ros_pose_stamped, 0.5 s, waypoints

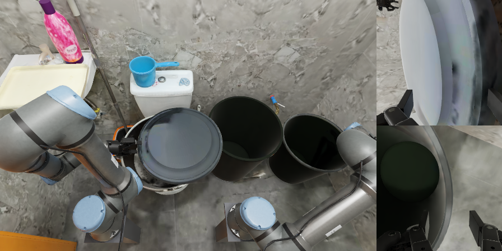R 329 -1031 516, 8 4 -100, -88 -47 -9, 50. L 364 203 630, 23 -87 -43, -11 41 -90, 87. Camera -144 -29 1620, 55 -3 -84, -1 -100 2
right_pose: {position: {x: 0.3288, y: -1.0310, z: 0.5161}, orientation: {x: -0.857, y: 0.514, z: -0.025, w: 0.036}}
right_gripper: {position: 0.0505}
left_pose: {position: {x: 0.3639, y: 0.2032, z: 0.6299}, orientation: {x: -0.108, y: 0.837, z: -0.531, w: 0.070}}
left_gripper: {position: 0.0874}

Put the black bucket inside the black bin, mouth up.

right_gripper: {position: 0.0503}
left_pose: {position: {x: 0.3633, y: 0.2011, z: 0.6300}, orientation: {x: -0.109, y: 0.837, z: -0.531, w: 0.071}}
left_gripper: {position: 0.0873}
